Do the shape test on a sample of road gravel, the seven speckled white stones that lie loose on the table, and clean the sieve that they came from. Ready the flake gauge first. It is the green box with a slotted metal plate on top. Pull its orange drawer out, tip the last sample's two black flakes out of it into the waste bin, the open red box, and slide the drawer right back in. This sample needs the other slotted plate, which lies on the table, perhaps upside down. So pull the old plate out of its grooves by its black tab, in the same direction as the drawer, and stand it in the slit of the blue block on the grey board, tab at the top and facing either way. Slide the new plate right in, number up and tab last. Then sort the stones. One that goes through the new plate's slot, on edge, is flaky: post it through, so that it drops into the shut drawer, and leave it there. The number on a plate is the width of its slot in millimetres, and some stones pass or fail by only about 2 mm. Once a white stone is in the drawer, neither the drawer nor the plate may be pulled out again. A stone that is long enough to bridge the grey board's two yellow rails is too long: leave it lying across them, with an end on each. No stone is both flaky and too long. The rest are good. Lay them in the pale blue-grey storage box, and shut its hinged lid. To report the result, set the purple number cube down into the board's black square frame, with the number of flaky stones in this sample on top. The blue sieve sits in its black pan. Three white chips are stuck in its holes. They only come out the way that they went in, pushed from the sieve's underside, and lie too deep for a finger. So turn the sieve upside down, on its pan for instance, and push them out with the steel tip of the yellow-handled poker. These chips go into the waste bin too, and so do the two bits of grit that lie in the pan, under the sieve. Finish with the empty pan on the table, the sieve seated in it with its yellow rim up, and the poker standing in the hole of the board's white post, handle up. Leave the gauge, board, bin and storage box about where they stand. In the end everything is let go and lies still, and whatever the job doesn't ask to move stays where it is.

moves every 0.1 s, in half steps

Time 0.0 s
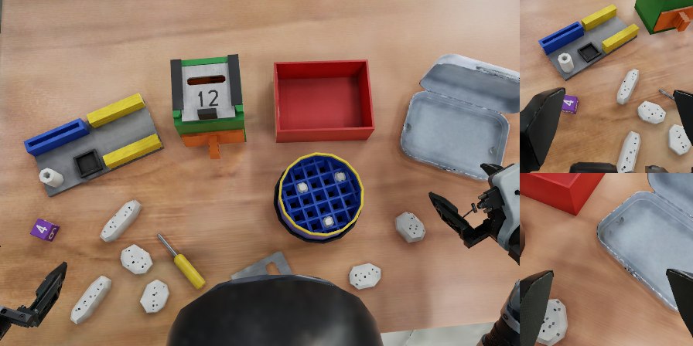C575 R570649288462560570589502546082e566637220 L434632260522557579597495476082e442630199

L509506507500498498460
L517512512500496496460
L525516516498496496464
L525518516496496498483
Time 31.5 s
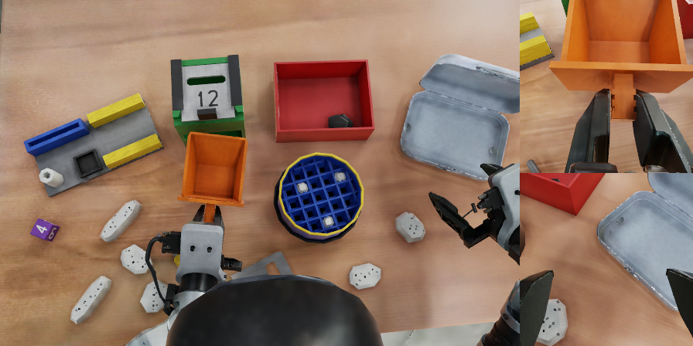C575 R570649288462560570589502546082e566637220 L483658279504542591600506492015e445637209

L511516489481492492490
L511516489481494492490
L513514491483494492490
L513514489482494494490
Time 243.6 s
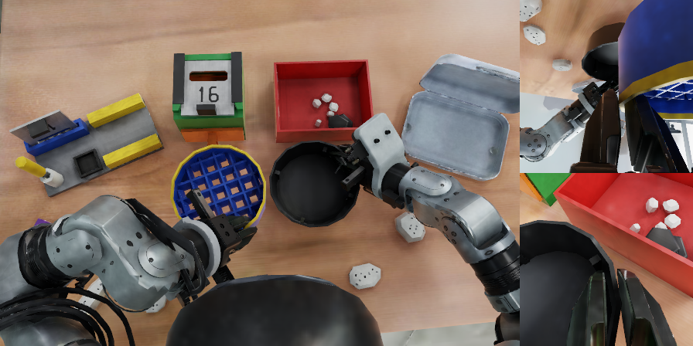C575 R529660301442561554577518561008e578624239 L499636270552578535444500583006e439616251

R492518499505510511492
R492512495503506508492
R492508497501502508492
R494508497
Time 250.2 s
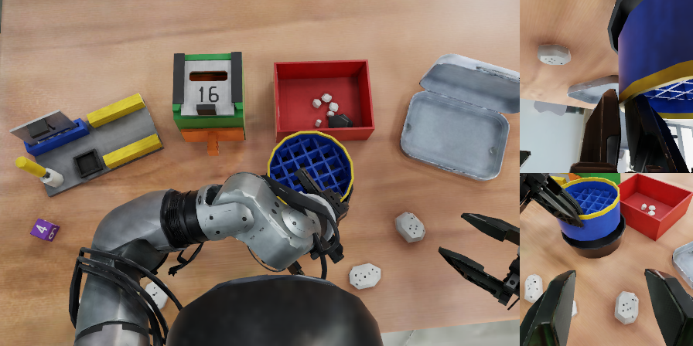C575 R560634267428542555565512575049e581604198 L530648280550578536440501580006e465621263

R507494491502500498500 L508494501
R507494491 L506496501
R507494489502500500500 L506496501
R507494491 L506496499
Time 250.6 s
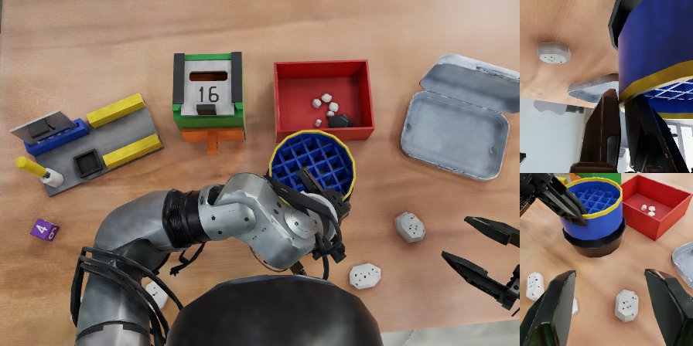C575 R560633266427541555564511576049e581604196 L531648280550578537440501580006e466621264

R507494491502500500500 L504498500
R509496491 L504498500
R509496489502500498500
R509496489 L502500500
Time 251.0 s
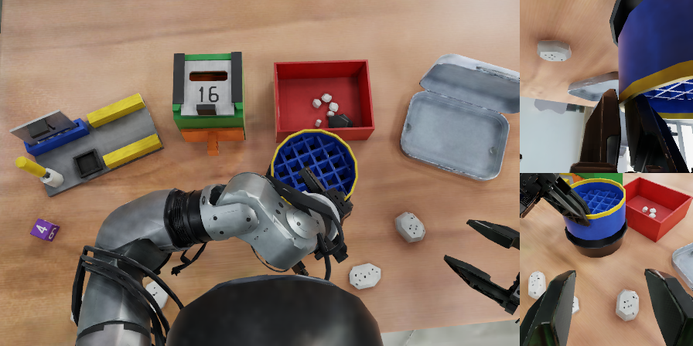C575 R561633265427540555564510577049e580604196 L531648280551578537440501580006e466621264

R509496489502500498500 L502502500
R509496493
R507498495
R506498497
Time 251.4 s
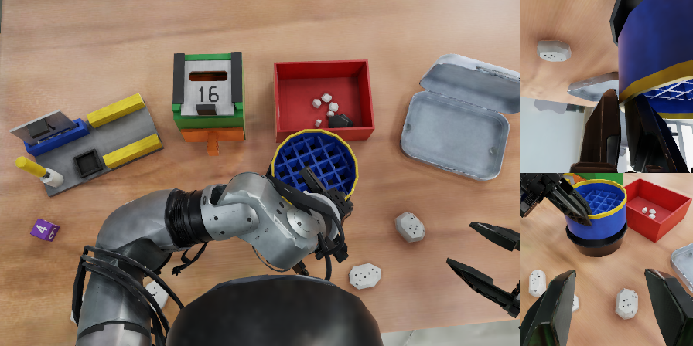C575 R561632264427540556563509577049e580604195 L531648280551578537440501580006e467621264

R504498496
R504498496
R504498498
hold
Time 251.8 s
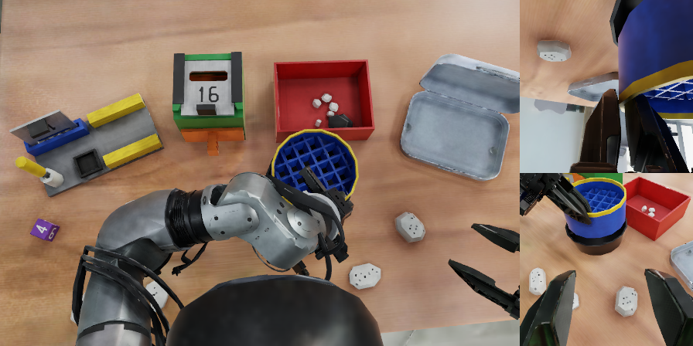C575 R562632264428540556564509577049e580604195 L531648280551578537440501580006e467621264

hold
hold
hold
hold
L500504500
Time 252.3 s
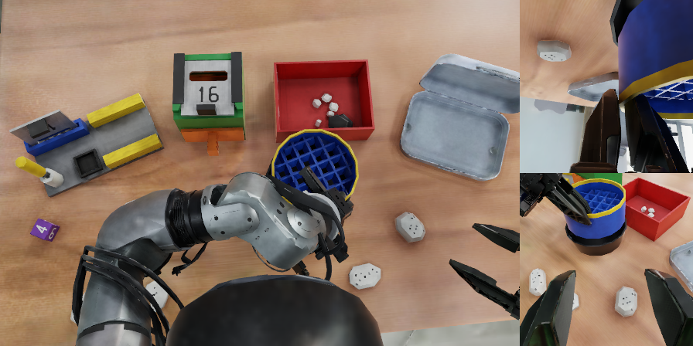C575 R562632264427540556564509576049e580604195 L532648280551578537440501580006e467621264

L500506500
L498508498
L498506498
L498506498502500502496
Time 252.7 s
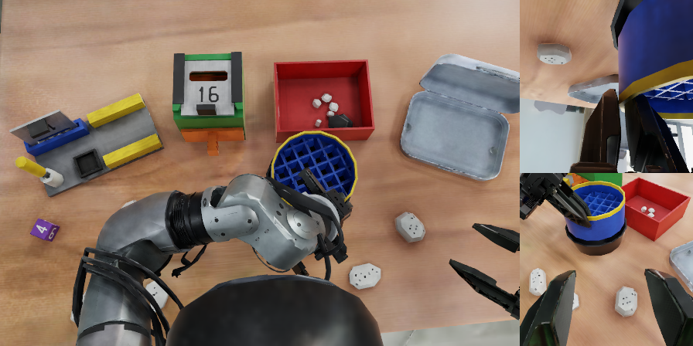C575 R562632264427540556564509576049e580604195 L531649280551578537440501580006e466622263

L500506500
L500508500
L500508500
L498510500
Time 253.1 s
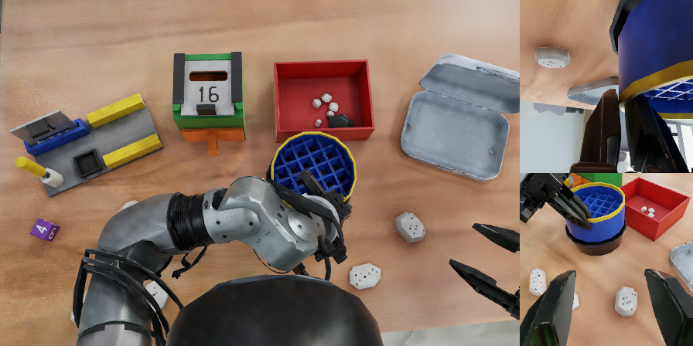C575 R562632264427540556564509576049e580604195 L531650280550578538440500580006e466623263

L498508500
L498504500
hold
hold
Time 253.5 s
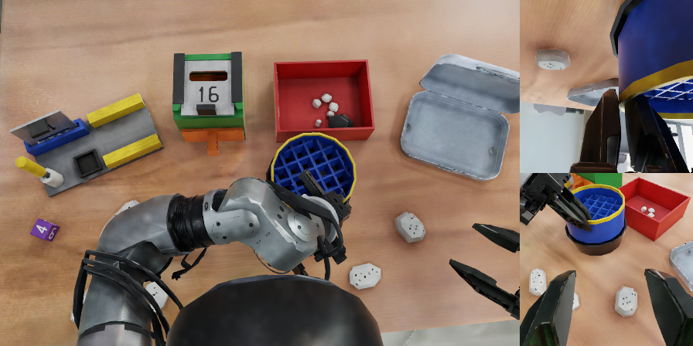C575 R562632264427540556564509576049e580604195 L531651280550578538440500580006e466623263

hold
L500502500
L500504498
L500508500
L498508500
L498506500
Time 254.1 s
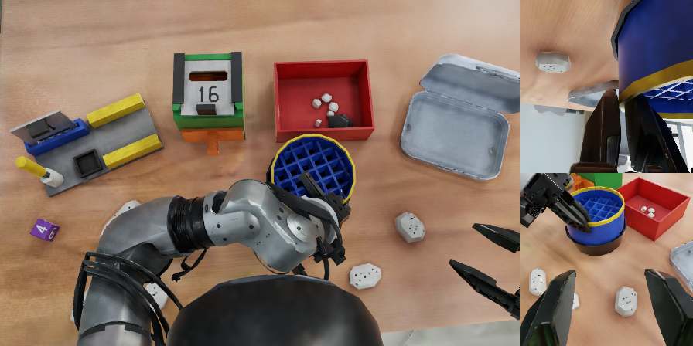C575 R562632264427540556564509576049e580604195 L531652280550578538440500580006e466624262

L500506500502500502496
L500508500
L500510502
L500508502
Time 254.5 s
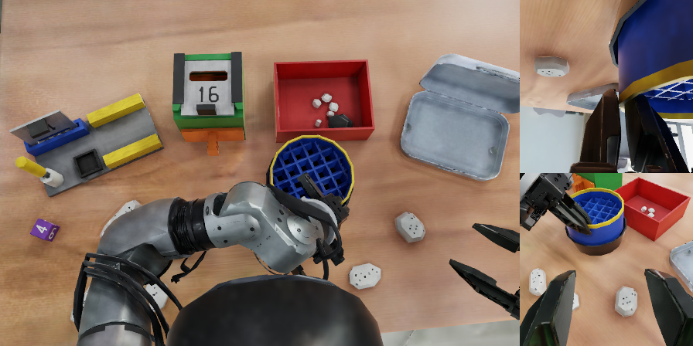C575 R562632264427540556564509576049e580604195 L531653280549578538440498580006e466624262

L500506502
hold
hold
hold
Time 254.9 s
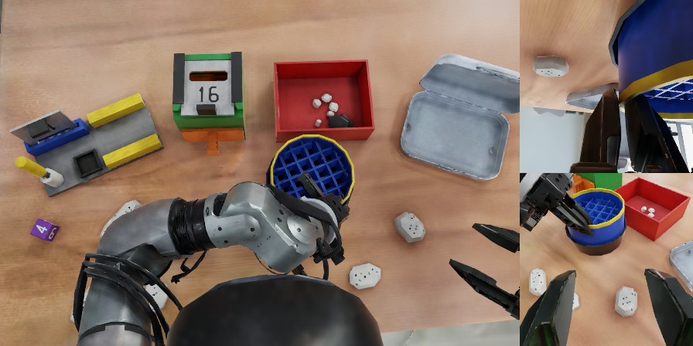C575 R562632264427540556564509576049e580604195 L531653280550578539440498580006e466624262

hold
L500500500
hold
L500498500
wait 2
L500498498500500500520
L500498498500502500520
L497484494500502500515
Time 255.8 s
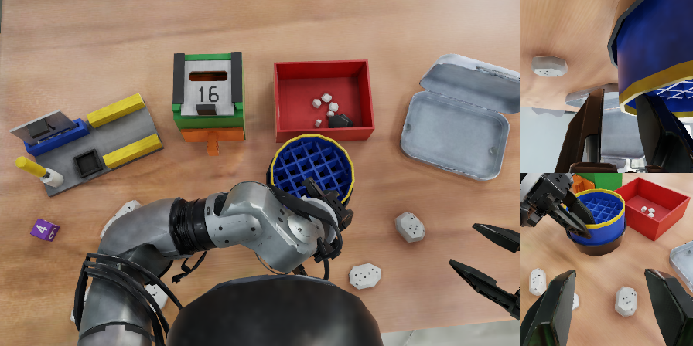C575 R562632264427540556564509576049e580604195 L531653280549578539440498580023e466624262

L495470493
L491446491500500498532
L487434491500500498532
L491408491498500498520
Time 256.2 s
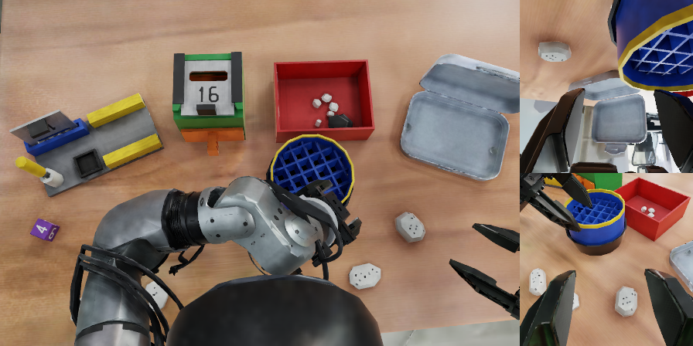C575 R562632264427540556564509576049e580604195 L530644279549577539441497580054e466619265

L495390493
L499380494
L497382494494498499500e494382520
L496426496492498499500e491416509
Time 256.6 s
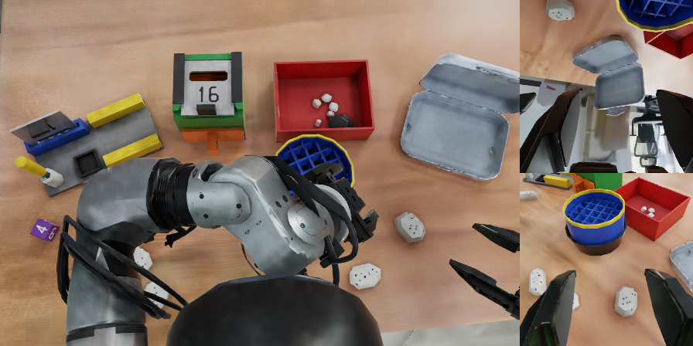C575 R562632264427540556564509576049e580604195 L529623279550576541441495581056e467604269

L496472498492496499500
L501504494492498499500
hold
hold
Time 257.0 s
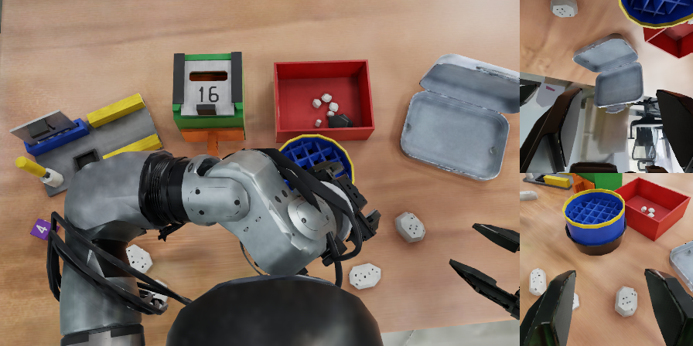C575 R562632264427540556564509576049e580604195 L529622278550578539441498581056e466599270

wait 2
L498500504496498498500e496504500
L487506509488490495500e486512497
L472516517477480492500e473522493
L456526524467468489500e459532488
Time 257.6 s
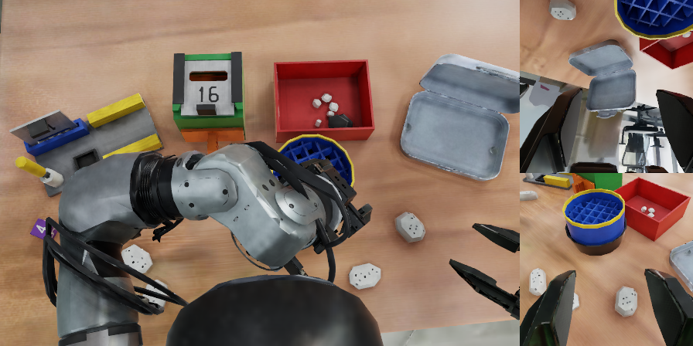C575 R562632264427540556564509576049e580604195 L526624280549580535435506575056e463602269

L443534527455458488500e448540481
L429542527447448485500e440546472
L415552524441440484500e433548461
L402562519437432486500e427548449
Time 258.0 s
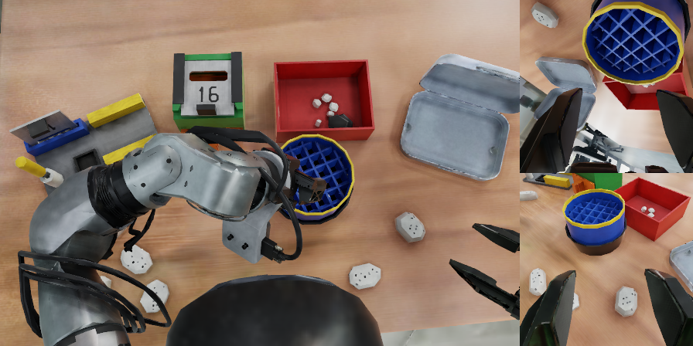C575 R562632264427540556564509576049e580604195 L512634284545586523416532543056e452610263

L391566508435428488500e426540439
L382570497435426490500e426532429
L375570484436424494500e431522421
L374566470438424498500e438512418
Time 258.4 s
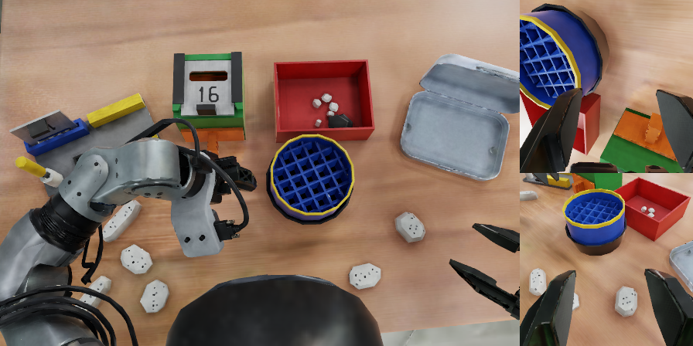C575 R562632264427540556564509576049e580604195 L490649282541591506410541485056e439616250

L373558458442426502500e444498418
L378550448445428507500e451486421
L385540443449434509500e459476428
L397530442455440510500e468470437
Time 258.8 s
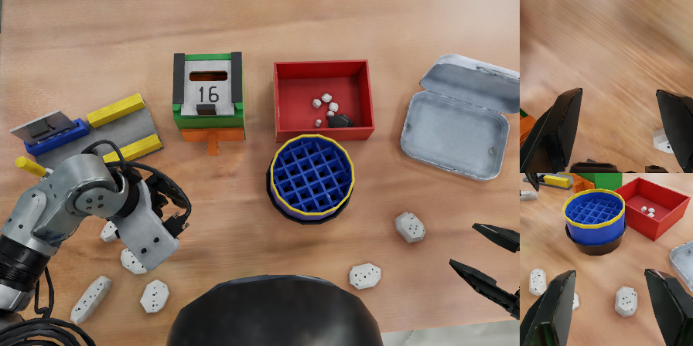C575 R562632264427540556564509576049e580604195 L468659272536593490426522436056e430614236

L407520443461448512500e475466445
L421510448467456513500e482466456
L438504456473464511500e487470467
L455500468481474510500e492474477
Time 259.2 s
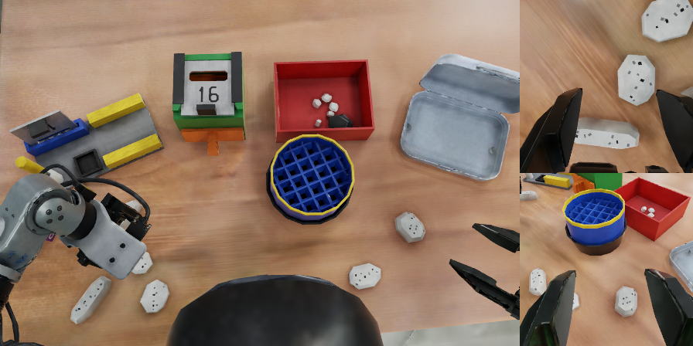C575 R562632264427540556564509576049e580604195 L455661263533592481444503417056e427610229

L472498479487484507500e495482485
L485498491494492503500e497490494
L493500493
L494500495
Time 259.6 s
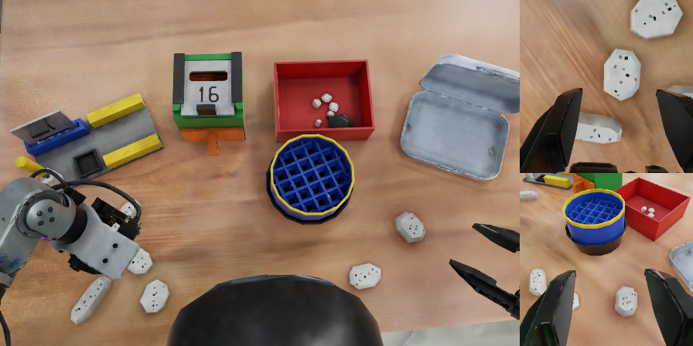C575 R562632264427540556564509576049e580604195 L453661262533592479449499414056e426608228

L494500495
L494500495
L496500496
L498500496
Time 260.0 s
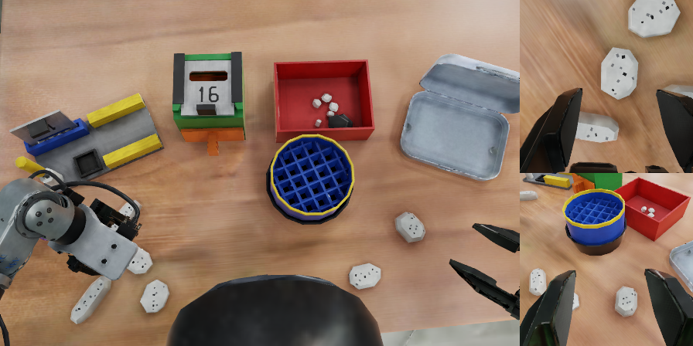C575 R562632264427540556564509576049e580604195 L452661262532592479449498414056e426608227

hold
hold
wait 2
L502510498
L504522498
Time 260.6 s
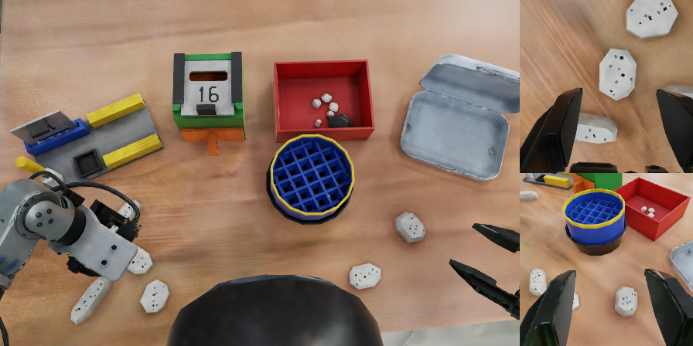C575 R562632264427540556564509576049e580604195 L452662261533592478449498414056e426608227

L504532496
L503538494e501506506
L503536494e501502506
L501534492
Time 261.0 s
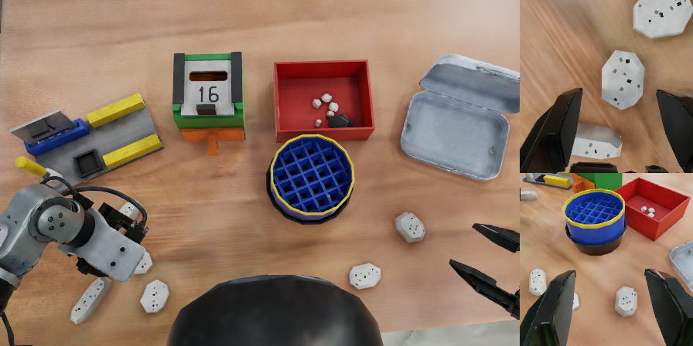C575 R562632264427540556564509576049e580604195 L453667261532592479449498414056e427609228

L503534492
L502530496
L500528496
L500518498500502502460
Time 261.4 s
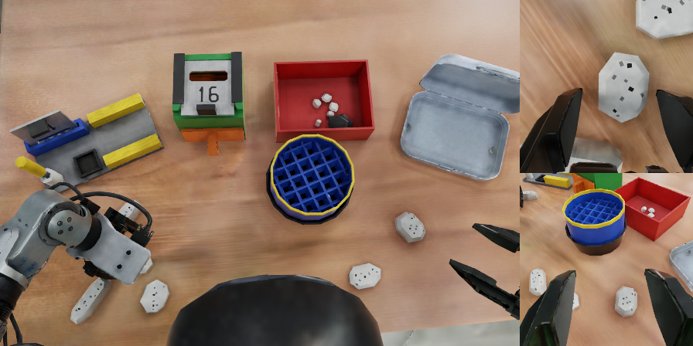C575 R562632264427540556564509576049e580604195 L454671261533592479449499414049e427611229

L500510498500502502460
L497494492498500502460
L497478492498500504466e494470499
L499456494498500502466e492454499
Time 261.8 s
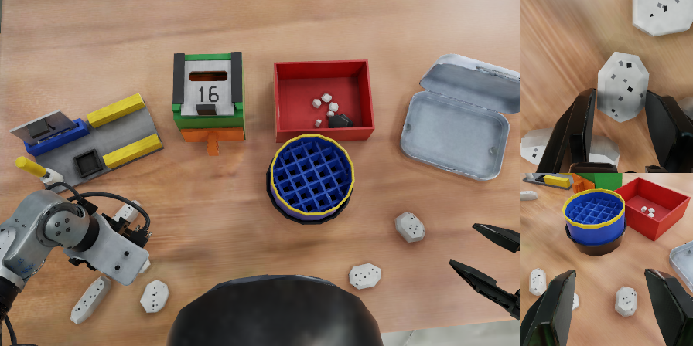C575 R562632264427540556564509576049e580604195 L453669261531593479449498414035e427609228

L506440497498500498466
L509460493
L506482497
L506496503
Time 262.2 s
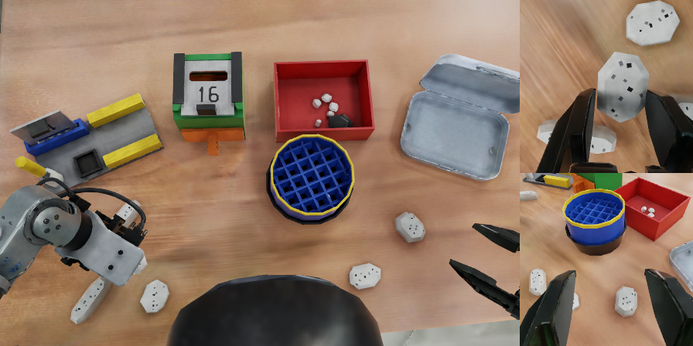C575 R562632264427540556564509576049e580604195 L454663260532592479449498414035e426604228

hold
hold
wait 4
L505496511504504500490
L510492519506508501490
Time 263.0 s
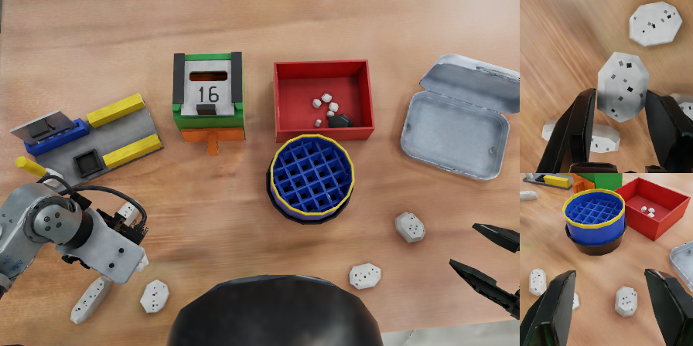C575 R562632264427540556564509576049e580604195 L455662261533592480448499414035e426604229

L511488527510510501490
L508490525510510503490
L508490525510510503490
L509490527510510503490
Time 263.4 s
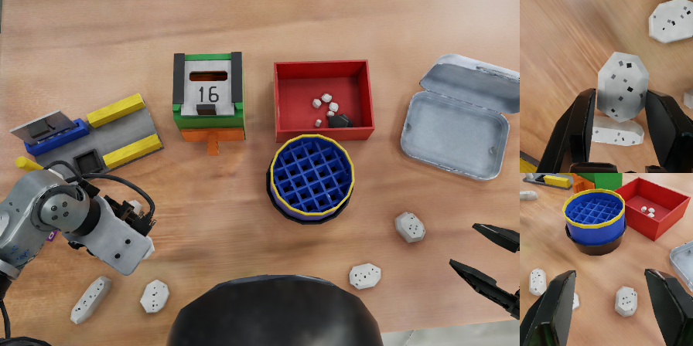C575 R562632264427540556564509576049e580604195 L457660266532593483443504418035e427606231

L509488527510510503490
L507488527510510503490e504494522
L507488529510510503490e504490522
L510492523508512503490
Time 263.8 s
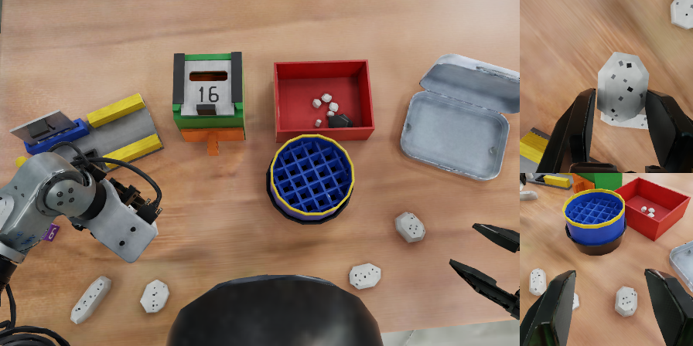C575 R562632264427540556564509576049e580604195 L459657272529595488438509422035e428606235

L509498513502508500490
L508494517506508503490
L506492523510508503490
L511488527512510503490
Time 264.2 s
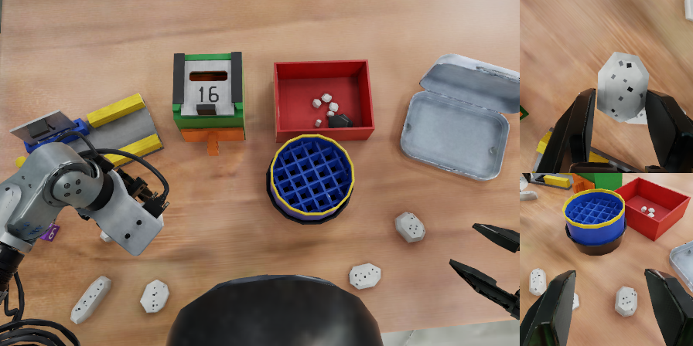C575 R562632264427540556564509576049e580604195 L461655275529595490435512425035e429606238

L509488527512510505490e506488521
L511486529512510505490e506484521
L508490525510508505490
L509498515506506503490
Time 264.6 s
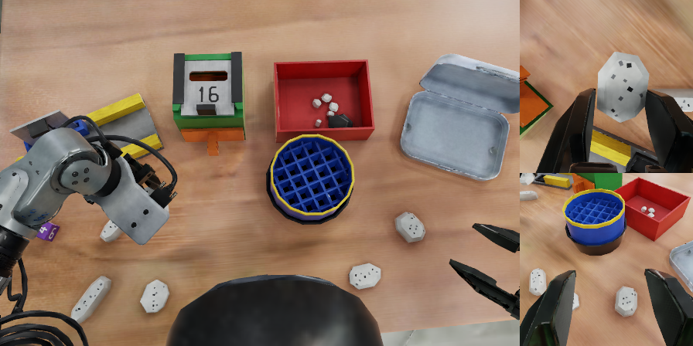C575 R562632264427540556564509576049e580604195 L463653280527596495431516429035e430605241

L508494519510506503490
L508488525512506505490
L511484529516508506490
L509484531516506506490e506486517
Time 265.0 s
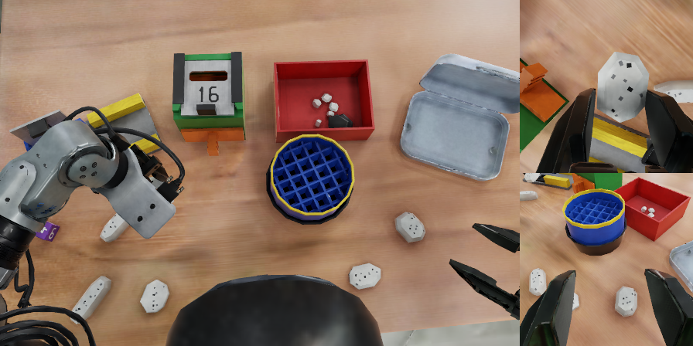C575 R562632264427540556564509576049e580604195 L465651284525597500428519433035e431605243

L509484531516506506490e507482515
L509486527514506505490
L514480540521506512490
L523464558533506517490
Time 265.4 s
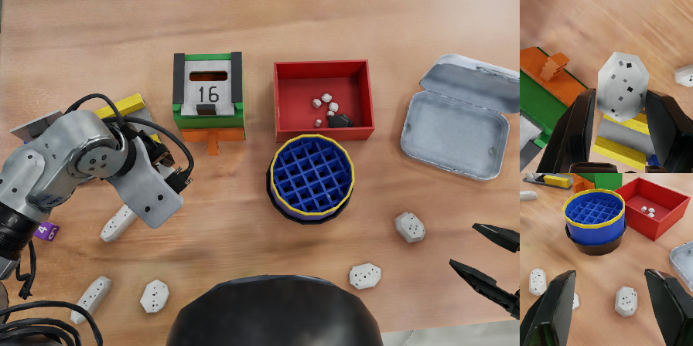C575 R562632264427540556564509576049e580604195 L468647290522597510424523439035e432603246

L526450569538504524490
L520448564538500528490
L516450560537498530490
L513454557537498530490e523470530
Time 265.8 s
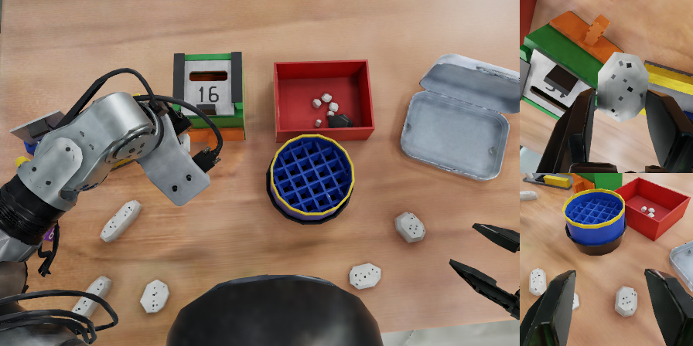C575 R562632264427540556564509576049e580604195 L472638301508595530420524445035e436601253

L511456555537500532490e525468529
L509462551537500534490
L510474541531502529490
L506474539530502525490
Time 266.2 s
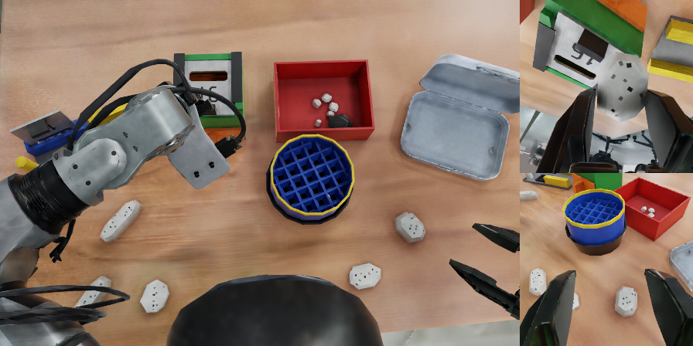C575 R562632264427540556564509576049e580604195 L474633308492588547416520450035e441597257

L507474537528502523490
L505480527521502514490e513476509
L505482529523506514490e511476507
L507486531525508516490
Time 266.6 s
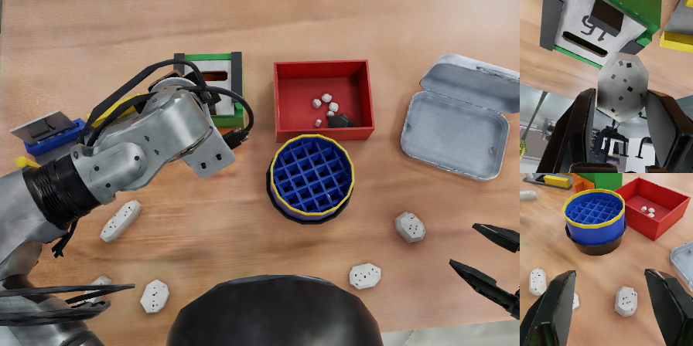C575 R562632264427540556564509576049e580604195 L475630313486580558413517454035e443595259

L513492529522510518490
L513486533528512519490
L511486535531514517490
L511488533529516515490
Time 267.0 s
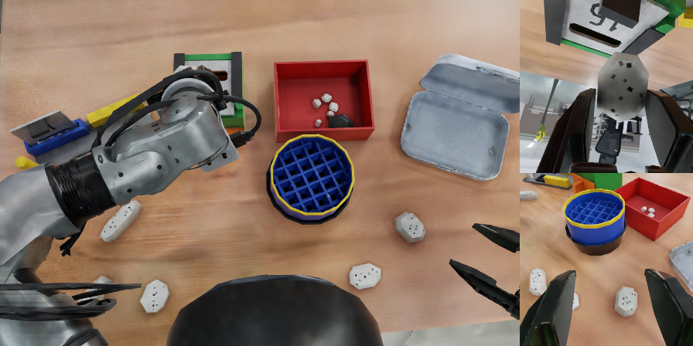C575 R562632264427540556564509576049e580604195 L477630317483571568408514462035e445595261

L511494529527516515490
L512496525525516512490e504498502
L512496523525516512490e504500502
L510494521521514510490
